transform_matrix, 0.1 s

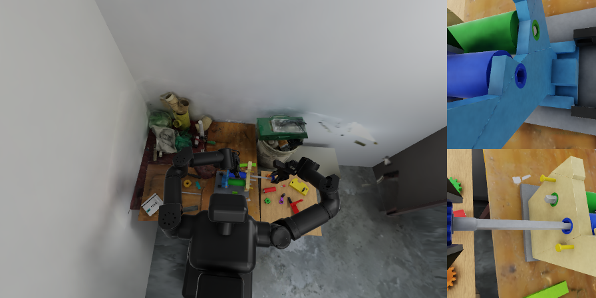R 396 -309 138, -17 51 -84, 98 0 -19, 45. L 405 -73 148, -16 -38 -91, 99 -2 -17, 44. Camera -85 14 1424, 47 2 -88, 9 -100 2
right matrix: 0.100 0.981 -0.165 0.396 0.858 -0.001 0.514 -0.309 0.504 -0.194 -0.842 0.138; gripper: 0.045
left matrix: -0.047 0.985 -0.164 0.405 0.924 -0.020 -0.381 -0.073 -0.379 -0.169 -0.910 0.148; gripper: 0.044

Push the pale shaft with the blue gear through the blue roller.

right matrix: 0.102 0.981 -0.166 0.396 0.858 -0.002 0.513 -0.300 0.503 -0.194 -0.842 0.138; gripper: 0.028
left matrix: -0.046 0.985 -0.165 0.405 0.924 -0.021 -0.381 -0.073 -0.379 -0.170 -0.910 0.148; gripper: 0.027
